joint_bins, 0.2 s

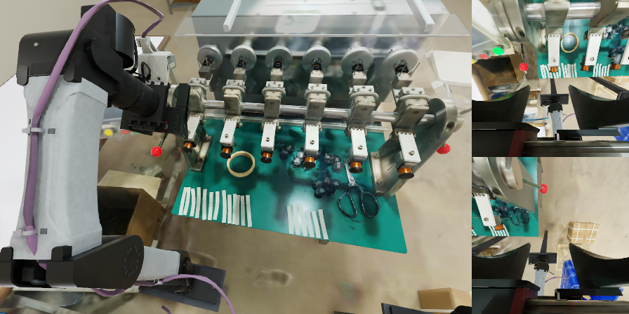R joints -11 85 112 -88 -5 -11, 272 -356 322, 49 -1 -87, 1 -100 2, 87. L joints 10 84 111 -88 6 10, 268 346 324, 49 -3 -87, -2 -100 2, 87. Camera -11 98 680, 53 18 -83, 19 -98 -10

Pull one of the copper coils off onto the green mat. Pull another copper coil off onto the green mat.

137 116 110 139 132 137 233 122 116 111 139 126 122 233
